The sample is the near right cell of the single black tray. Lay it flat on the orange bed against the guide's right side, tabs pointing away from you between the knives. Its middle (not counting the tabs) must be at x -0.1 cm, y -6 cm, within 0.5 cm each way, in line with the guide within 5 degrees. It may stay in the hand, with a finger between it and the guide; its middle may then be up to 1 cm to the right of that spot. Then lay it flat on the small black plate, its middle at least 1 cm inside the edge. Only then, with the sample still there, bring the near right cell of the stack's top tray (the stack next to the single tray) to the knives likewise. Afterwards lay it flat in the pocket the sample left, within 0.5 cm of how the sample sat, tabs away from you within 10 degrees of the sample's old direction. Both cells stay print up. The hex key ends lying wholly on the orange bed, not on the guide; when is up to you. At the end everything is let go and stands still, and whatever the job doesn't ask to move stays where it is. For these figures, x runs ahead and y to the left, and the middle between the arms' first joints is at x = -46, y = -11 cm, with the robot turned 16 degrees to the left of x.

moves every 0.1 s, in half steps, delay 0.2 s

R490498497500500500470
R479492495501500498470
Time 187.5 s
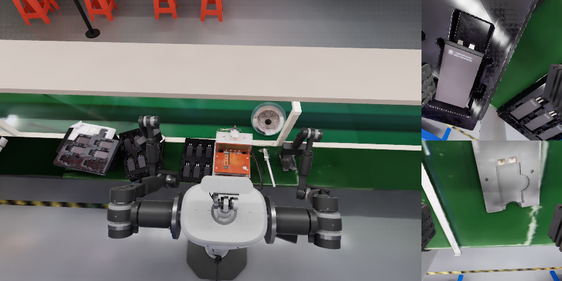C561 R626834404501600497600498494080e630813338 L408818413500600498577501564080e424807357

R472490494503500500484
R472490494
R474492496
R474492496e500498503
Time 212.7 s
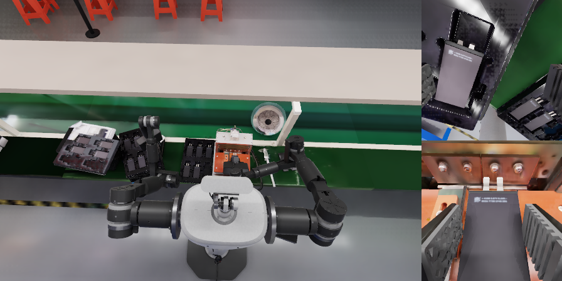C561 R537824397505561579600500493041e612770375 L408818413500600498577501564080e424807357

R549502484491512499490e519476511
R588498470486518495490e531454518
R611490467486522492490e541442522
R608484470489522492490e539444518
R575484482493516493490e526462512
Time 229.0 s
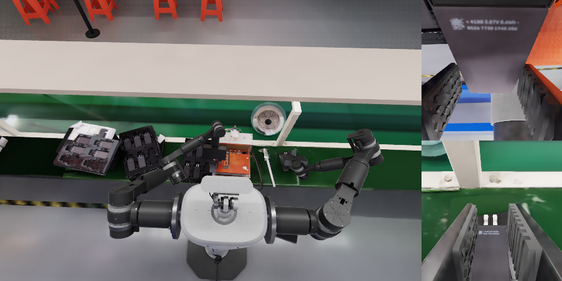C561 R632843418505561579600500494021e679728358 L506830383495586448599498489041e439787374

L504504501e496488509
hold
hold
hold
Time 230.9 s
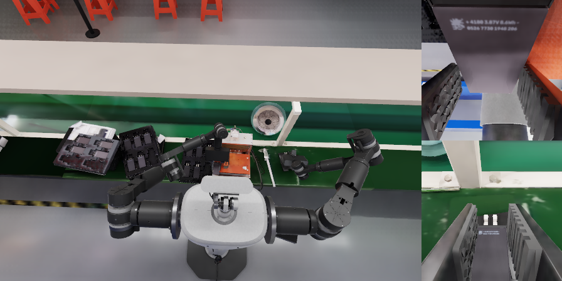C561 R632843418505561579600500494021e679728358 L507833383496585447600500492041e439784376

L500500500
hold
L500500500
L500498500
L500496500
hold
L500498500500500500514
L500498500500500500512
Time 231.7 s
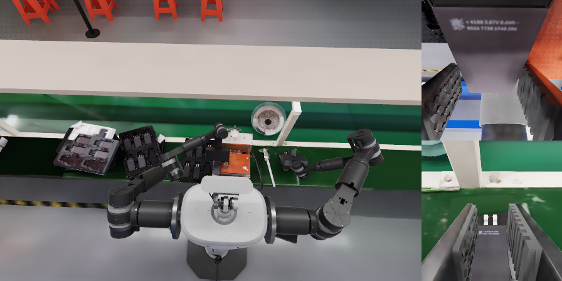C561 R632843418505561579600500494021e679728358 L508833383496585447600500492041e439784376

hold
hold
hold
hold
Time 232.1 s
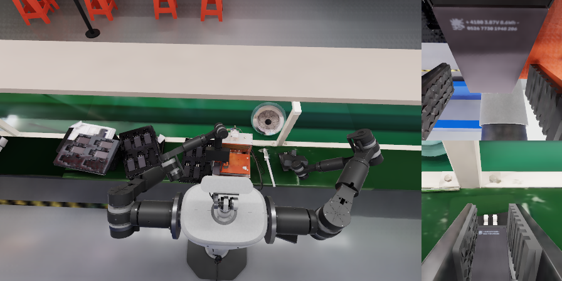C561 R632843418505561579600500494021e679728358 L508833383496585447600500492053e439783376

L497482500
L494462501
L480444503
L469434505
L479462505
L493490503
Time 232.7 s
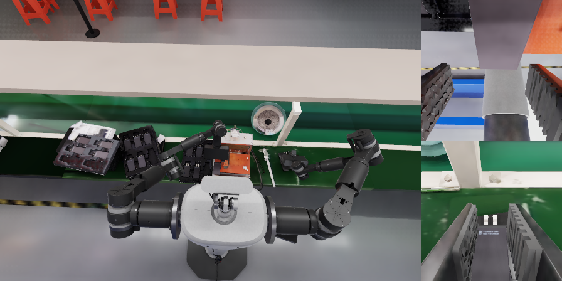C561 R632843418505561579600500494021e679728358 L504823382496585447600500492053e437782378

hold
hold
hold
L484498505e486504502
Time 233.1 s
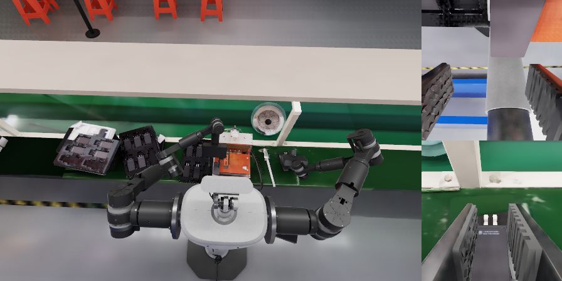C561 R632843418505561579600500494021e679728358 L503821383496585448600500492053e433782379

L439492515497496498500e448512504
L384484527495492496500e399522506
L334478535498490499500e359524504
L302470531501488498500e336518494
L292462522504490501500e330508485
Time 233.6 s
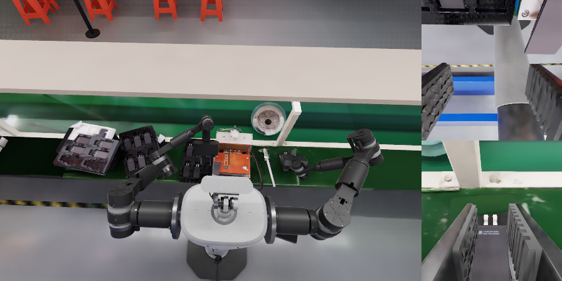C561 R632843418505561579600500494021e679728358 L482817387499584445600498496053e417784379

L304460511508492503500e345498479
L342466504509494504500e376492477
L400478499506496505500e421492482
L458492499e466496493
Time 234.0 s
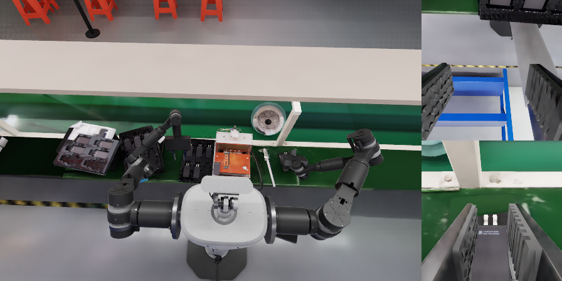C561 R632843418505561579600500494021e679728358 L444809390501586449600499501053e391786376

L490498500
hold
hold
hold
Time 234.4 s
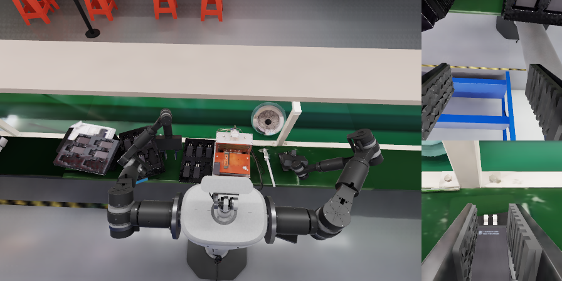C561 R632843418505561579600500494021e678728359 L439808389501587450600500501053e383785375

R481472509500500500534
R462444515500500500534
R469456515502498501520
R487484508
R499496502
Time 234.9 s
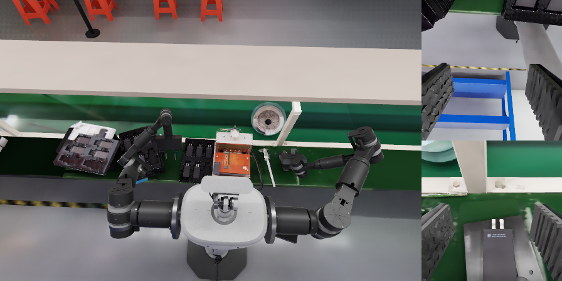C561 R627836420504561579600500494055e677725359 L439808389501587450600500501053e383785375

hold
R490498503e491504509
R464492506502502497500e470506525
R425482508502502494500e440510548
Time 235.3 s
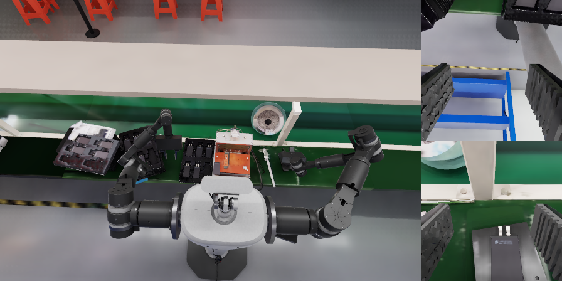C561 R627836419505561579600500494055e674724362 L439808389501587450600500501053e383785375

R386476501500498493500e410510566
R359470489500498490500e383512573
R345466469498496486500e360514574
R338464447495492484500e346512566
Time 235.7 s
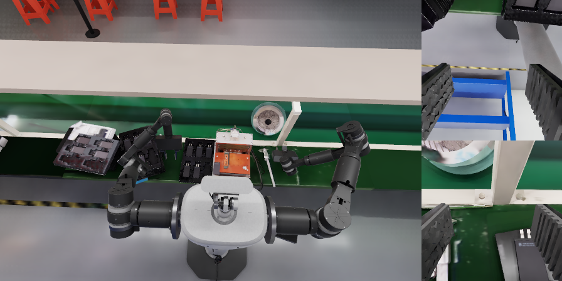C561 R609831420512560579599493491055e659725371 L439808389501587450600500501053e383785375

R344460429492490480500e340510554
R356458415492490480500e340512540
R375458409492488480500e351510525
R401462415492486480500e370508512
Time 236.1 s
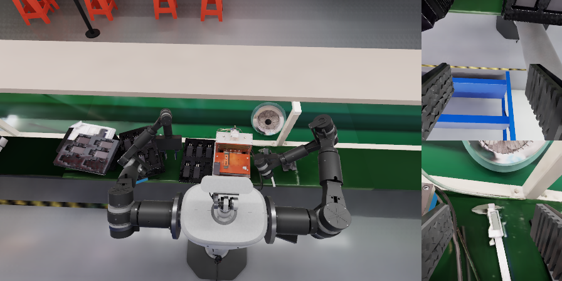C561 R581823406518561577597477495055e630728382 L439808389501587450600500501053e383785375

R428468433496488485500e400506504
R456480458499494492500e438504500
R479494482e473502500
R494498495
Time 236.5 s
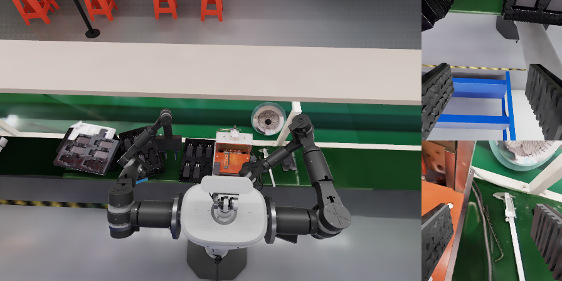C561 R566817392520562576594466502055e610729384 L439808389501587450600500501053e383785375

hold
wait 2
R486504499499498502500e497510500
R451514496500494507500e491536499
R406526493501492516500e479574495
